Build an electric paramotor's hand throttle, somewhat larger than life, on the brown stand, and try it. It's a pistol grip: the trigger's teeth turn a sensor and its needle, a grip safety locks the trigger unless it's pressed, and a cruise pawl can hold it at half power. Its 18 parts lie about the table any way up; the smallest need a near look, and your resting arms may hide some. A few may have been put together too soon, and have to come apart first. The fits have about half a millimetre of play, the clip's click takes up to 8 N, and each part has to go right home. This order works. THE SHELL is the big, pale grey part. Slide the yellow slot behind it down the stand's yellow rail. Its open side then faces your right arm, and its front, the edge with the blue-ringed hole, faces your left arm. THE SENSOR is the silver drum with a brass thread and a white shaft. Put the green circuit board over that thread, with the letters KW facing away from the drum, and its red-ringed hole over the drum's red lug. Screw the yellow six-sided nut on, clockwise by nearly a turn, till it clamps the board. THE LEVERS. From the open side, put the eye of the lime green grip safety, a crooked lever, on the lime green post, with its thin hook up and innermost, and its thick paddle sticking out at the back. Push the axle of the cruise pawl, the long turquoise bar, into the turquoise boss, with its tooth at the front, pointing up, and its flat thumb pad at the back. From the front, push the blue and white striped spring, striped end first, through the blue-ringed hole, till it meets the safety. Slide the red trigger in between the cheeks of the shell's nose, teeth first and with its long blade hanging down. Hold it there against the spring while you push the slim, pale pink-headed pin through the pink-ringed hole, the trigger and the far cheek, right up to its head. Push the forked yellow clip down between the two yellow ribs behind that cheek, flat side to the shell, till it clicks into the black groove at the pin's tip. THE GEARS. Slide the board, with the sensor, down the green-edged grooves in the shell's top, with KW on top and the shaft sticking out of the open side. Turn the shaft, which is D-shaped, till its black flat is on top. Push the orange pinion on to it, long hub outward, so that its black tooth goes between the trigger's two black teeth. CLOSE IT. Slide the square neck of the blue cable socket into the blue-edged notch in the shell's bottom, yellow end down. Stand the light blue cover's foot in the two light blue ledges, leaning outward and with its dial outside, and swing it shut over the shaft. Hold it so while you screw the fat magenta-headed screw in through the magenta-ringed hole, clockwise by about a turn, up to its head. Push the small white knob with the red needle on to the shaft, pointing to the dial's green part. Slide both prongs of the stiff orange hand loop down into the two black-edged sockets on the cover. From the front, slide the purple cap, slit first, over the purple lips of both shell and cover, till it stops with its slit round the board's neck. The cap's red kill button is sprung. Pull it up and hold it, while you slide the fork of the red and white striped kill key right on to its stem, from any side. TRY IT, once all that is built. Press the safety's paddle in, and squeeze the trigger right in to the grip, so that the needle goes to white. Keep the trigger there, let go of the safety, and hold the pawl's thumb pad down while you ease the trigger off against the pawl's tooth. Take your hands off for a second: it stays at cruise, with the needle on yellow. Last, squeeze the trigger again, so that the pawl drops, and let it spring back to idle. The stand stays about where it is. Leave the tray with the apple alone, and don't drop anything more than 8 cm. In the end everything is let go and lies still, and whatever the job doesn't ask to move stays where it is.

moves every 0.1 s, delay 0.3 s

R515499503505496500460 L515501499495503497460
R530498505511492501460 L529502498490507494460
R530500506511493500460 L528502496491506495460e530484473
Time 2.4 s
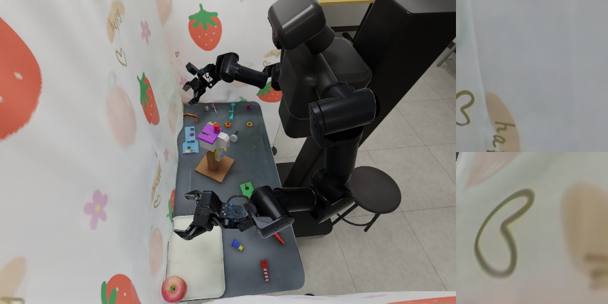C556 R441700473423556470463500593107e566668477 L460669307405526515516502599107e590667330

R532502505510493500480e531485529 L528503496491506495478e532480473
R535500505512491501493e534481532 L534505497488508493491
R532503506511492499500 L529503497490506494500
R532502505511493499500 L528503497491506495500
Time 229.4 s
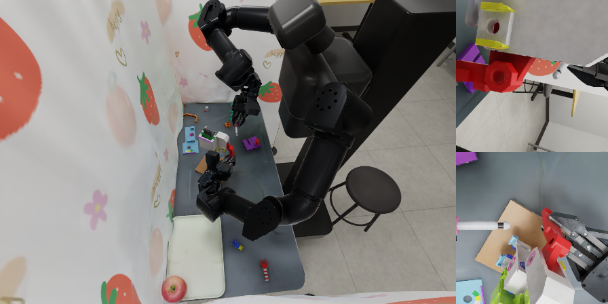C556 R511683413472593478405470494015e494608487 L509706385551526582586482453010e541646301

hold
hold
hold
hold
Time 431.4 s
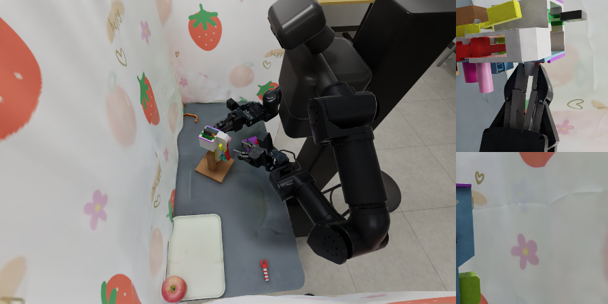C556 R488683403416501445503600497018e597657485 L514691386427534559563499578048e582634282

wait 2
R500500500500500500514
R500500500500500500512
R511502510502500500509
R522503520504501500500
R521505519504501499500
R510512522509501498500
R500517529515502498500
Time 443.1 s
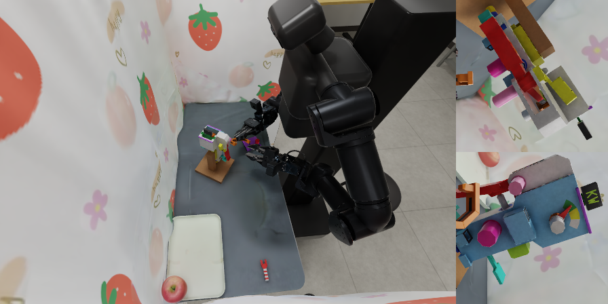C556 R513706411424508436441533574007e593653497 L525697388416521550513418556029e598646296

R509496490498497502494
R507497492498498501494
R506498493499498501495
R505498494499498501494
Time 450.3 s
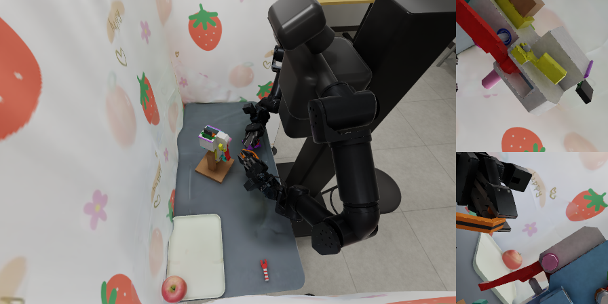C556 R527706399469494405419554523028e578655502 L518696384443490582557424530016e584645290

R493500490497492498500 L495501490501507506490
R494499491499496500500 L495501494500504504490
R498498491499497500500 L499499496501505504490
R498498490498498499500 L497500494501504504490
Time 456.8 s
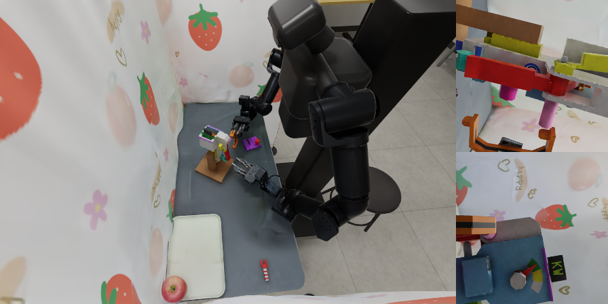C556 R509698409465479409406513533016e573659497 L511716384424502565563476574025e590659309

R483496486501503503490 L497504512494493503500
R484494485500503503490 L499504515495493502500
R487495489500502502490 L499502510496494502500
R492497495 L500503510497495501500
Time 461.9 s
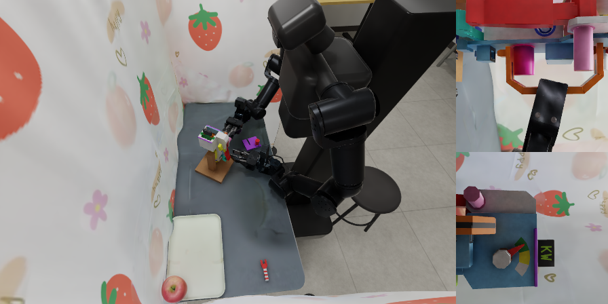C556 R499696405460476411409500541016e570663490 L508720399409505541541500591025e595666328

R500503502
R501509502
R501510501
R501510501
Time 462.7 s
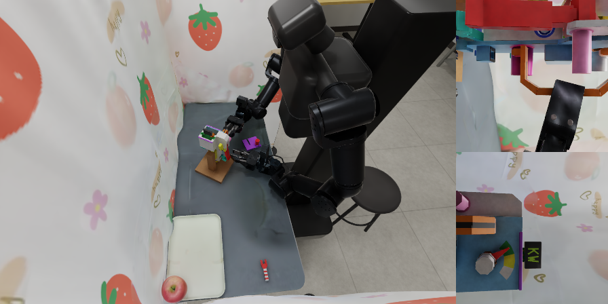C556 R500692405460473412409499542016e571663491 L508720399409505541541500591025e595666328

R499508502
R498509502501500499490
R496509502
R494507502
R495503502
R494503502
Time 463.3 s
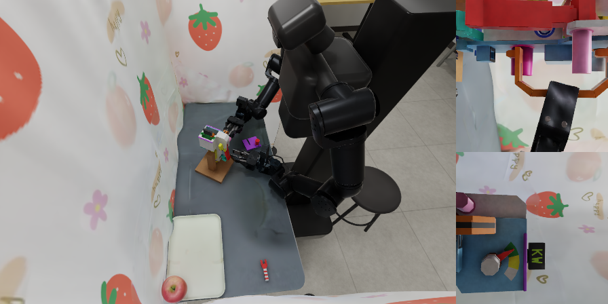C556 R500694405460474412409499541016e571663490 L508720399409505541541500591025e595666328

R493503502499501500490
R493503503
R492503503
R493502502
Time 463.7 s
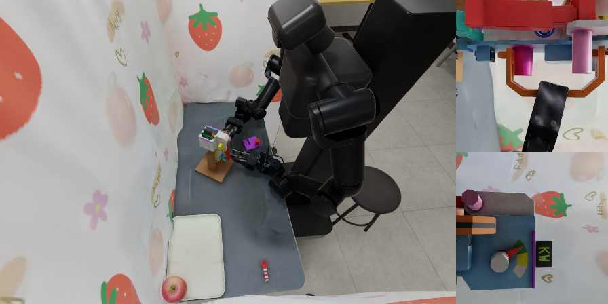C556 R499696405461475412409499541016e570664489 L508720399409505541541500591025e595666328

R496502501499501501490
R496502501
R498503499
R499503498
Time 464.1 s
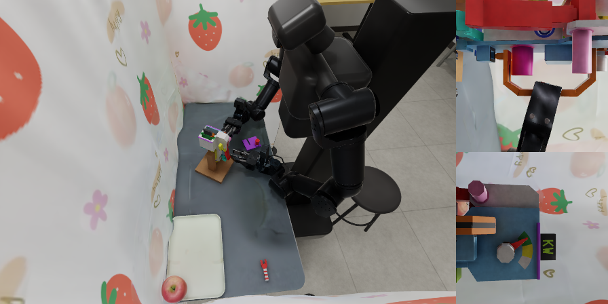C556 R497697407460474412409499542016e569664488 L508720399409505541541500591025e595666328

R500503498
R501502499
R501501499
R502501499
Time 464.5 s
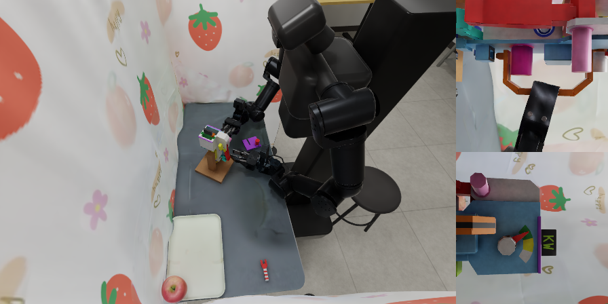C556 R496698407459473413410499543016e568665486 L508720399409505541541500591025e595666328

R502502499
R501502499
R501501499
hold
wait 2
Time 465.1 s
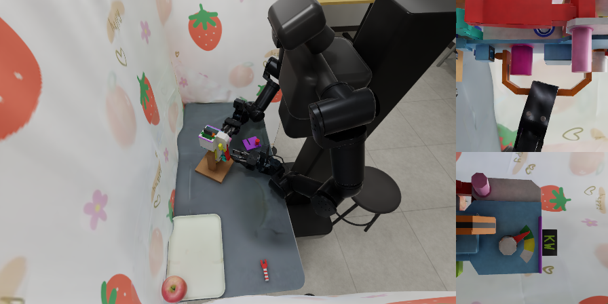C556 R496698407459473413410499543016e568665486 L508720399409505541541500591025e595666328

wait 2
R501500499
hold
R501500499500501501490
hold
R500500499
hold
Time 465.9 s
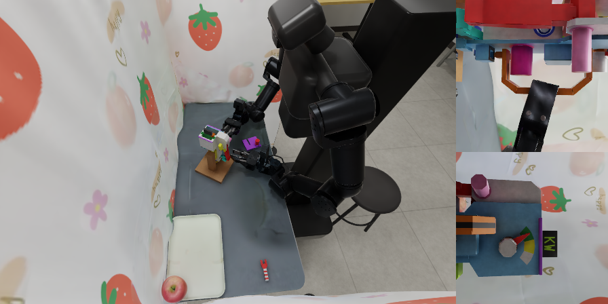C556 R497698406459473413410499543016e568665486 L508720399409505541541500591025e595666328

R500500500
R501500500500501500490
hold
R501500499499501500490
hold
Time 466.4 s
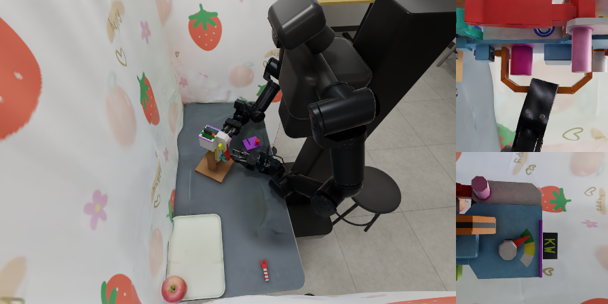C556 R497698406459473413410498543016e568665485 L508720399409505541541500591025e595666328

R500501499
R500502500
R499502500
R499502500
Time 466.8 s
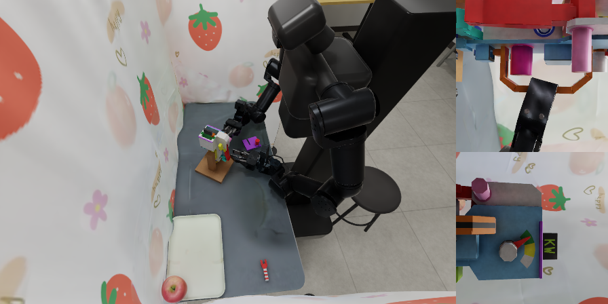C556 R497698406458473414410499544016e569666484 L508720399409505541541500591025e595666328

R499502500
R500503499
R500503499
R500504499
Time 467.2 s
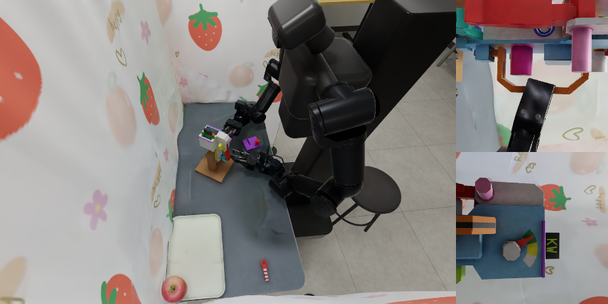C556 R497699406458473414410499544016e568666484 L508720399409505541541500591025e595666328

R500504499
R500504499
R500505499
R500506499
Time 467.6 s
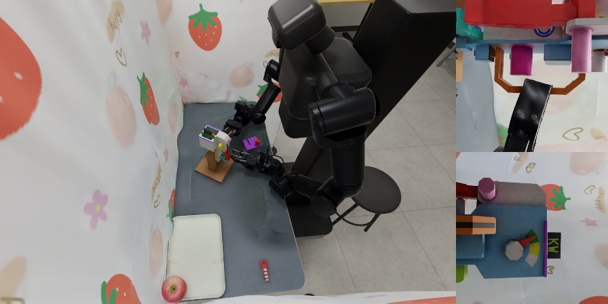C556 R497700406458472414410498544016e568666482 L508720399409505541541500591025e595666328

R500500500500500500490
hold
hold
hold
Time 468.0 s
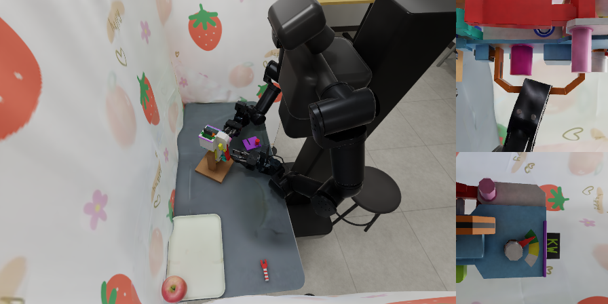C556 R497700406458471414410498544016e567667481 L508720399409505541541500591025e595666328

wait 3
R500502500
R500503500
R500504500
R500504500
R500505500
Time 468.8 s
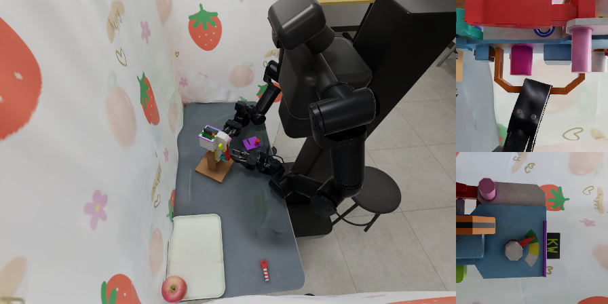C556 R497700406458471414410498545016e567667482 L508720399409505541541500591025e595666328

R500506500
R500507500
R500500500500500500490
hold
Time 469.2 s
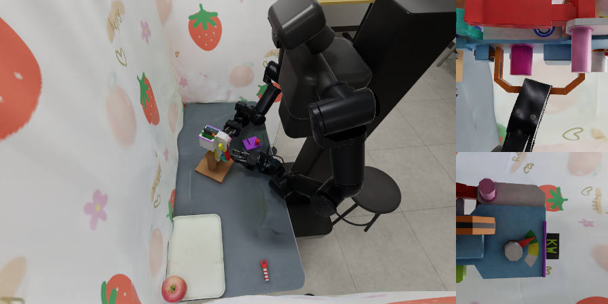C556 R497700406458470414411497545016e567667481 L508720399409505541541500591025e595666328

hold
hold
hold
R500499500
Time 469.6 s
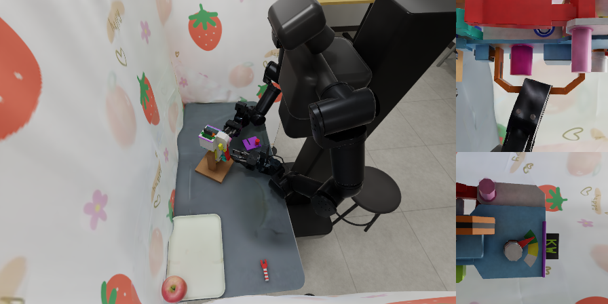C556 R497700406458470414411497545016e567667480 L508720399409505541541500591025e595666328

R500497500
R500498500
hold
hold
hold
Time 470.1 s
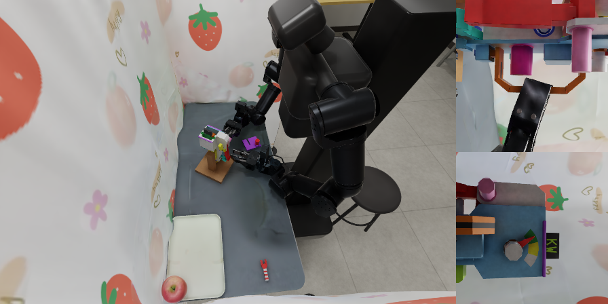C556 R497700406458470414410498545016e567667481 L508720399409505541541500591025e595666328

hold
R501499500
hold
R501500500499501500490
R501501500
R501503500
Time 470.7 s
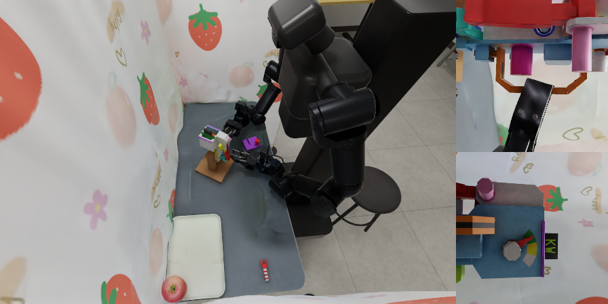C556 R497699406458470414410497544016e567667481 L508720399409505541541500591025e595666328

R501503500
R500504500
R501505500
R501505500
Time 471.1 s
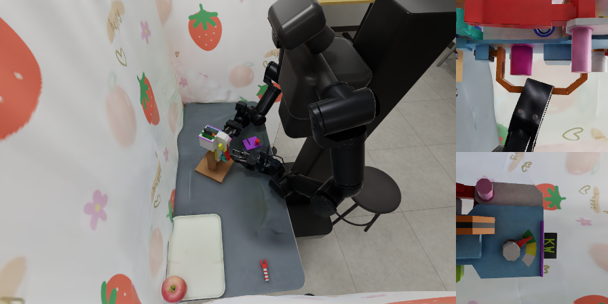C556 R497699406458469415411498545016e567667480 L508720399409505541541500591025e595666328

R501506500
R501507500
R501507500
R501507500
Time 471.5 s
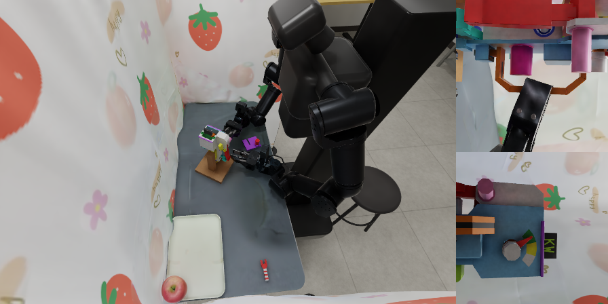C556 R497700406458468415411497545016e567667479 L508720399409505541541500591025e595666328

R500500500500500500490
hold
hold
hold
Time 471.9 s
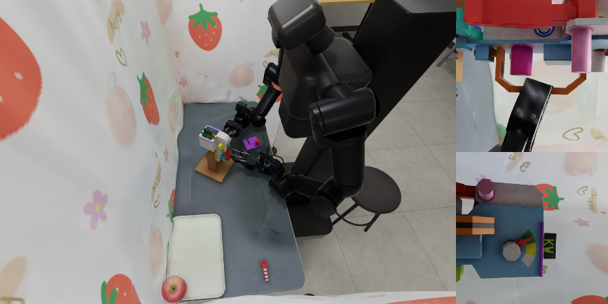C556 R497700406458468415411497546016e567668479 L508720399409505541541500591025e595666328

R500496500
R500491500
R501492500
R501497502
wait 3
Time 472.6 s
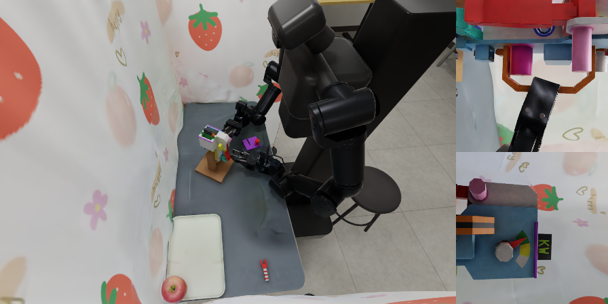C556 R497698406458468415411497545016e568667481 L508720399409505541541500591025e595666328

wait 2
R499499501
R499499501500501499490
R499499501
R500500500
R499501500
R499502500
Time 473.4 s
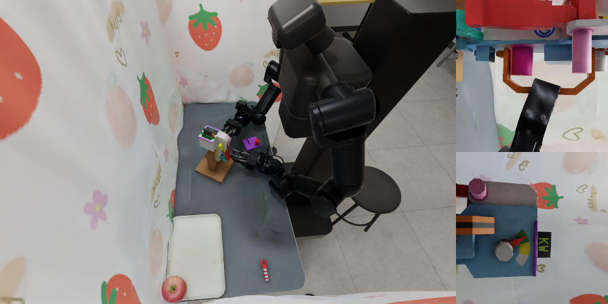C556 R497697406457468415411498546016e568667481 L508720399409505541541500591025e595666328

R499503499
R499503499
R499502499
R500504499
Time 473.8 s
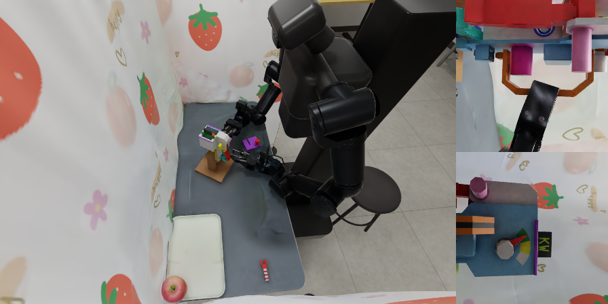C556 R497698407457468415411497546016e568667481 L508720399409505541541500591025e595666328

R500505499
R500506498
R500506499
R500506500
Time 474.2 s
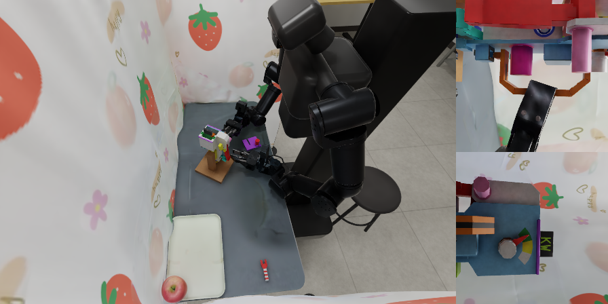C556 R497699407457468416411497546016e567667480 L508720399409505541541500591025e595666328

R500506500
R499507501
R499507501
R499507501
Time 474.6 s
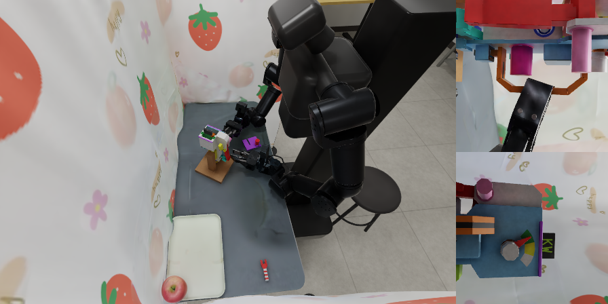C556 R497699406458467416411497546016e566668478 L508720399409505541541500591025e595666328

R499507501501501497490
R499507501501500497490
R499507501501500497490
R499507501502500497490
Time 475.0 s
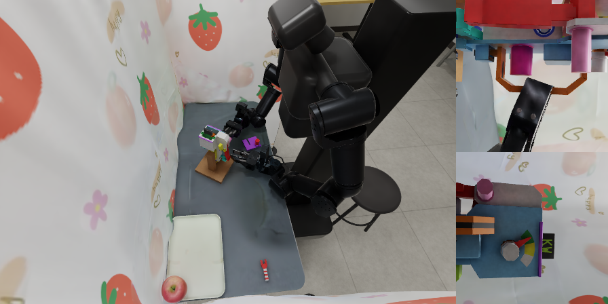C556 R497699406458466416411496546016e566668477 L508720399409505541541500591025e595666328

R500507501502501497490
R500507501
R500507501
R499506501
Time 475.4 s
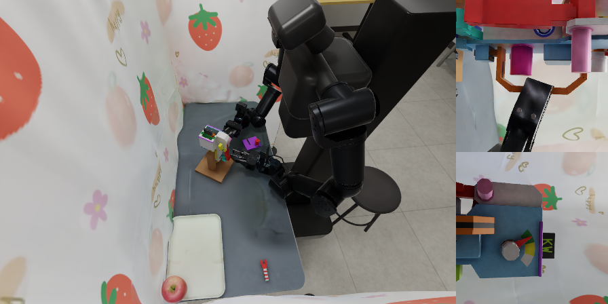C556 R497699406458467416411497546016e566668477 L508720399409505541541500591025e595666328

R499506501
R500506501501500497490
R500506501501500496490
R500506501502500496490
R500506501502500496490
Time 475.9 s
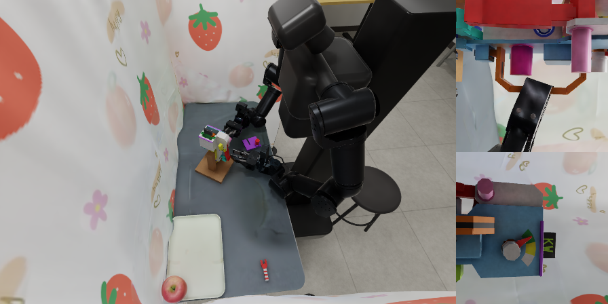C556 R497700406457467416411497546016e566668478 L508720399409505541541500591025e595666328

R500503501
hold
hold
hold
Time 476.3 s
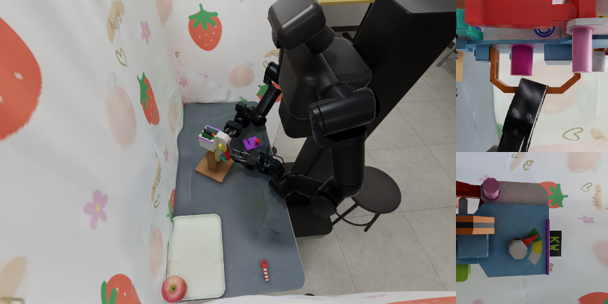C556 R497701406457470415411499546016e567667479 L508720399409505541541500591025e595666328

hold
hold
hold
R500501500500500499530
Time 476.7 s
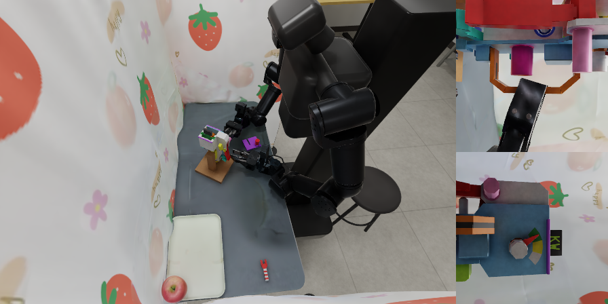C556 R497701406456470415411500546016e567667480 L508720399409505541541500591025e595666328

R500500500500500499530
R509493511500500501524
R517488521499500502507
R517491522
R523497518
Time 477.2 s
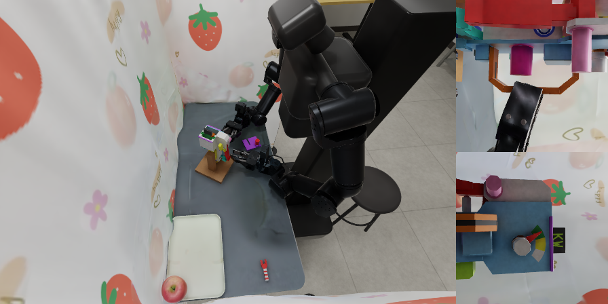C556 R497701407456471415411501546041e568667481 L508720399409505541541500591025e595666328

R528500518
R527503515
R527504514
R530504515
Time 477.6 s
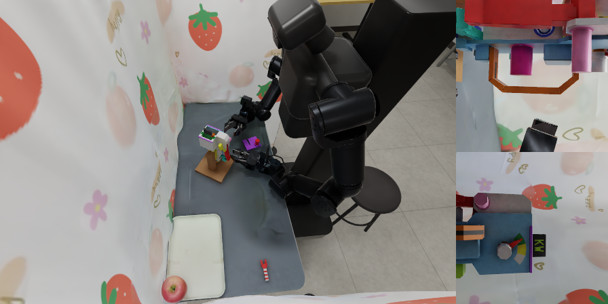C556 R505698415456469416411500546044e573664488 L508720399409505541541500591025e595666328

R527505513
R527505512504499497500
R530505513507499496500
R530506516507499496500e526484514
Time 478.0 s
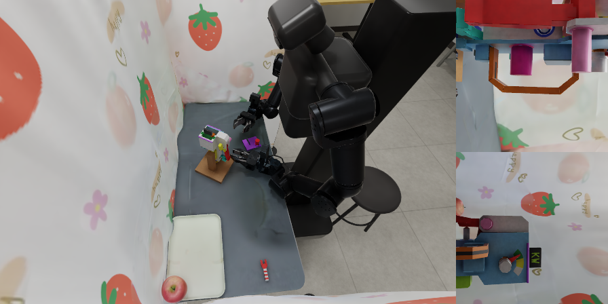C556 R516700422456470416411500546044e579661491 L508720399409505541541500591025e595666328

R531507515508499495500e527481513
R531508515510500495500
R531508517511499495500
R529513516511499494500
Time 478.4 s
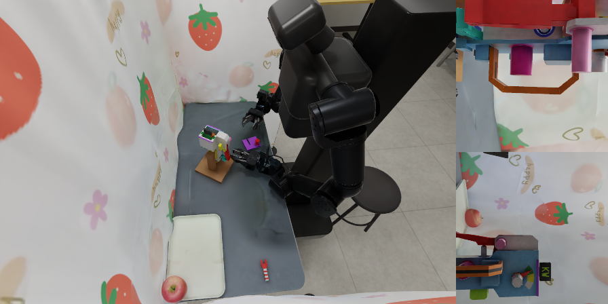C556 R528702427456480412411500545044e587656496 L508720399409505541541500591025e595666328

R529517515511499494500
R527517513511499494500
R516524508511499494500
R507529503510499495500
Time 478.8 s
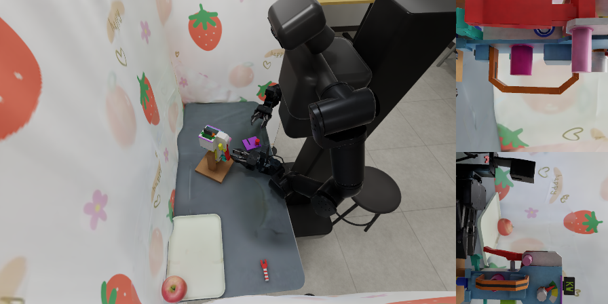C556 R540707433457497410410499543044e596648502 L508720399409505541541500591025e595666328

R502527501509500496500
R500518500506500497500
R497511494503500499500
R495509489503500499500
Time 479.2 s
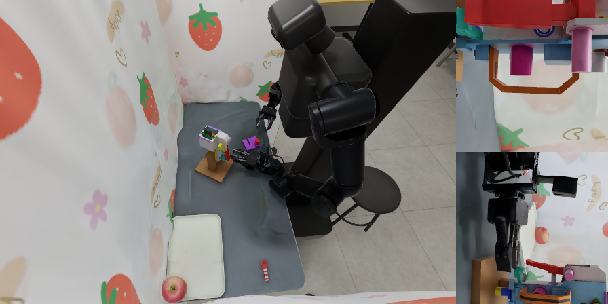C556 R546718436459515410409500541044e599644503 L508720399409505541541500591025e595666328

R492508489
R493505491501500500500
R495505492
R496503492501500500500
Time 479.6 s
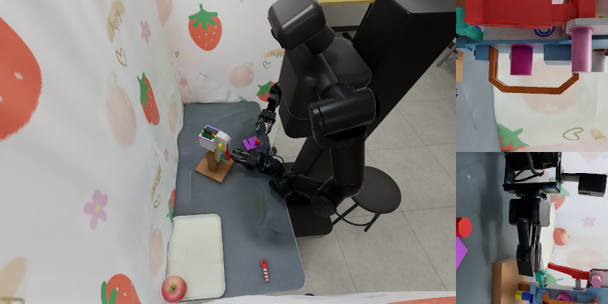C556 R546724434460522411409500541044e599645502 L508720399409505541541500591025e595666328

R496504492
R496503493501500500500
R495504493501500499500e497501501
R496500495
